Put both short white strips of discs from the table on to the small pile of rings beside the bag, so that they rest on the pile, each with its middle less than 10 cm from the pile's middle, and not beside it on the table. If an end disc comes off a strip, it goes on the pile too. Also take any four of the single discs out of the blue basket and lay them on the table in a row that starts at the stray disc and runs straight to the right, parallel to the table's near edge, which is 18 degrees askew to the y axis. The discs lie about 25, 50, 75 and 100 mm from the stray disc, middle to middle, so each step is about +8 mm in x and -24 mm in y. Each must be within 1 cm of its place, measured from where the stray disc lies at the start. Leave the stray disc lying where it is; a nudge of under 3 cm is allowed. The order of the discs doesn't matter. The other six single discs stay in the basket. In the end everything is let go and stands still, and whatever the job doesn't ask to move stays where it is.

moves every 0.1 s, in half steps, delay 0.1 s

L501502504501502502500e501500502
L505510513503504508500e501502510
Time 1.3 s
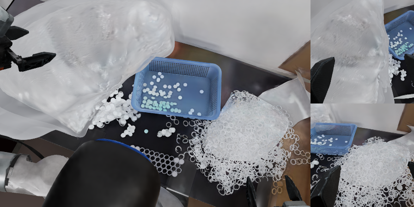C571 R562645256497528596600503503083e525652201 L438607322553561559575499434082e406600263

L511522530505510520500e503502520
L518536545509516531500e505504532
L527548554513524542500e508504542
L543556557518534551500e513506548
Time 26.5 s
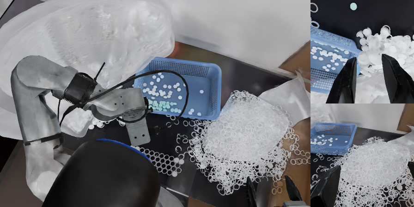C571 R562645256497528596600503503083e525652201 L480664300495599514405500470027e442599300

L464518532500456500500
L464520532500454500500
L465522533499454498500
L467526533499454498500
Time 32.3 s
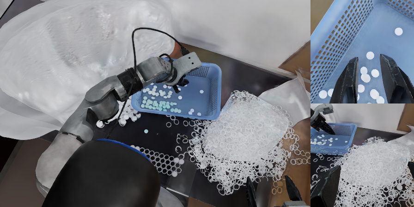C571 R562645256497528596600503503083e525652201 L522681334550583524543500410023e465631298

L513510500502498493500
L512504498
L510502499
L509506497
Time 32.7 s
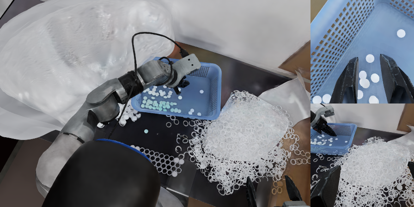C571 R562645256497528596600503503083e525652201 L523683334551582525545499411023e466632297

L508506497
L507502495
L507498495
L507498495
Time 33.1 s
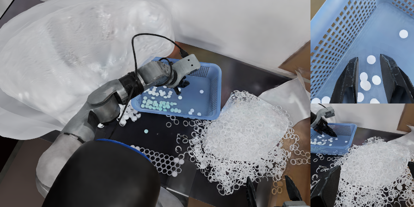C571 R562645256497528596600503503083e525652201 L523684335551582526546499411023e466633297

L509498495
L507498495
L505496496
L503496497
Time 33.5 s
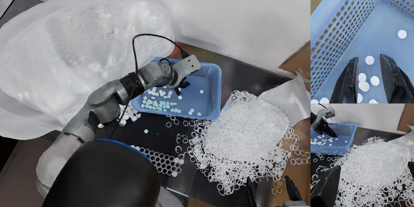C571 R562645256497528596600503503083e525652201 L524684334552582525545499411023e466633297

L504498499
hold
hold
hold
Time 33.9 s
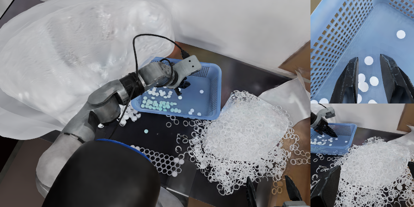C571 R562645256497528596600503503083e525652201 L524684334552582525545499411023e466633297

hold
L497504499
L494510496
L496508495
L499510496
L499514498
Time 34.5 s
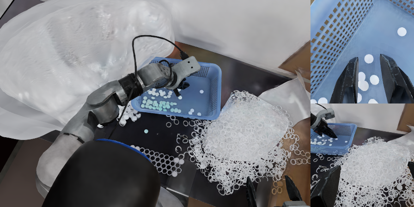C571 R562645256497528596600503503083e525652201 L523685334552582526544500410023e465634297

L497518499
L497518499
L497518499
L498514501
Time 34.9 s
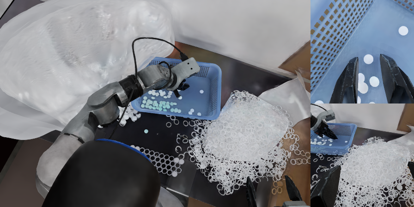C571 R562645256497528596600503503083e525652201 L523687334552581525545499411023e465635296

L497510499
L497506499
L497504499
L497504499
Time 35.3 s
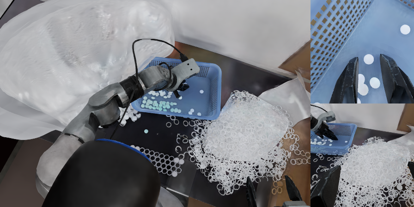C571 R562645256497528596600503503083e525652201 L523688334552581525545499411023e466635296

L497504499
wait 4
L497502499501498502477
L497502499501498502477
L501502496498500501490
L501502497497500499490
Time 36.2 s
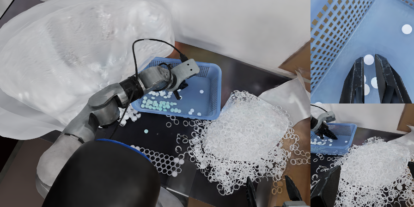C571 R562645256497528596600503503083e525652201 L523688334552581527545501411011e465635296

L499502498498500501490
L497472492499506498490
L496442489501510496490
L494414470504524488490
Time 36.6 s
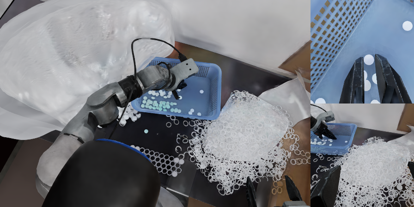C571 R562645256497528596600503503083e525652201 L521687334551582525544500410011e463635297

L492402452506536481490
L480402426505540479490
L474410403503540480490
L472426404503530484490
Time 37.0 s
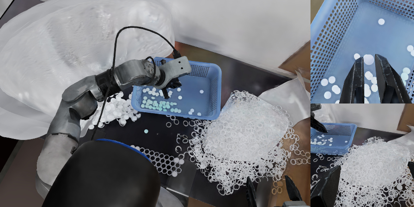C571 R562645256497528596600503503083e525652201 L516673326561578517528500404011e450633300

L475440416504522486490
L473450425502514489490
L483462453501508491490
L481472452502504493490
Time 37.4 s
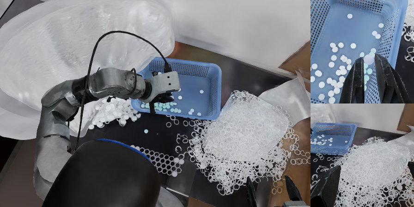C571 R562645256497528596600503503083e525652201 L509665311566575510515499401011e439634298

L471484447
L462488433501498497490
L478484455
L482506462500494500490e473498490
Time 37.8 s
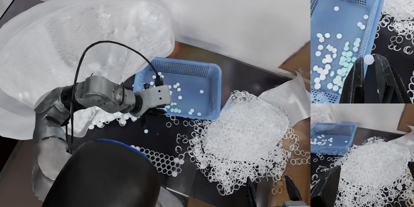C571 R562645256497528596600503503083e525652201 L504664301566574510515500401011e434636295

L477532464499488503490e468506482
L474550450497484503490
L489530463497490499490
L494536483499486503490
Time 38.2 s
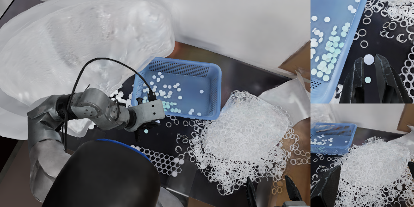C571 R562645256497528596600503503083e525652201 L499670294563577513520500402011e430639292

L497546491498482505490
L495554491496480508490
L496546499500480506490
L497530503501486504490
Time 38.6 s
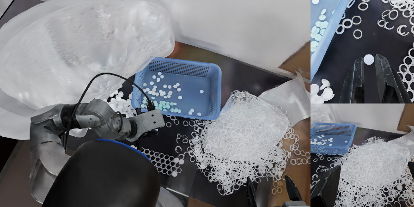C571 R562645256497528596600503503083e525652201 L498678291558580517528499404011e430644289

L499524503501490502490
L499522504500490500490
L501522502498492501490
L501520504498492501490
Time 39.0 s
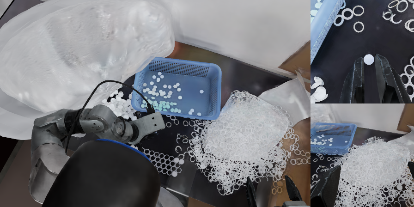C571 R562645256497528596600503503083e525652201 L497683291555581520533500406011e430647286

L501516502498494501490
L501514502500494500490
L501512502
L503514501
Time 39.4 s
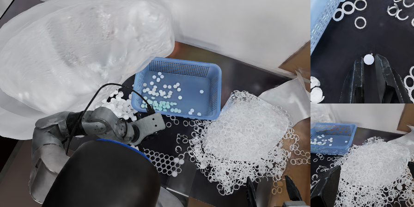C571 R562645256497528596600503503083e525652201 L497686291554582521536501407011e430648285

L501512502
L503506501
hold
hold
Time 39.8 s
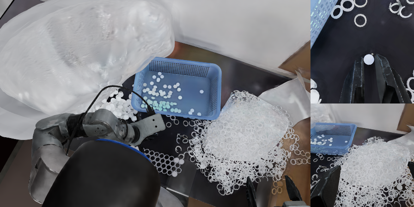C571 R562645256497528596600503503083e525652201 L497688291553582521536501407011e430649284

hold
L497496499
L495494498
L494492496
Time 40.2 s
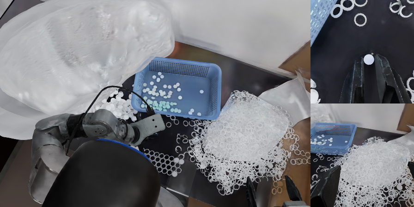C571 R562645256497528596600503503083e525652201 L497688291553582521536501407011e430649284

L494494496
L496502495
L499508498
L503506501
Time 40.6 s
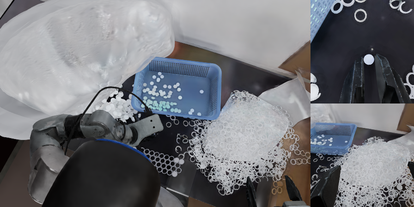C571 R562645256497528596600503503083e525652201 L496688291553582521537500407011e429648284

hold
hold
hold
hold
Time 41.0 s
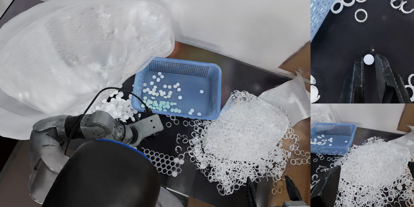C571 R562645256497528596600503503083e525652201 L496689291554581522537501407011e428649283

L499500498499500498514
L499500498499500498511
L500498500500500500507
hold
hold
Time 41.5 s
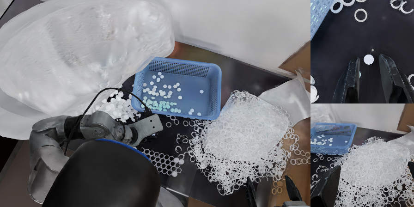C571 R562645256497528596600503503083e525652201 L496689291554581522537500407021e428649283

hold
L499474498501510496500
L502450499502518493500
L506424504504528486500
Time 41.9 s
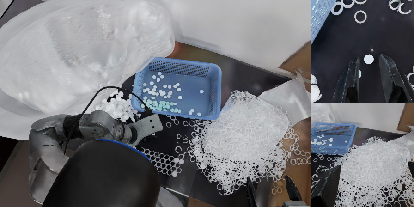C571 R562645256497528596600503503083e525652201 L496686291555581521534501406021e428647284

L512412504502536482500
L525406527502532487500
L540404547500524489500
L545444562496506499500
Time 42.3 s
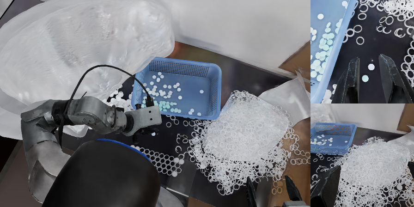C571 R562645256497528596600503503083e525652201 L499670294566575511514502401021e427638291

L544482569494490506500
L542504572495482510500
L522508556499484509500
L521516558498476511500e539484516
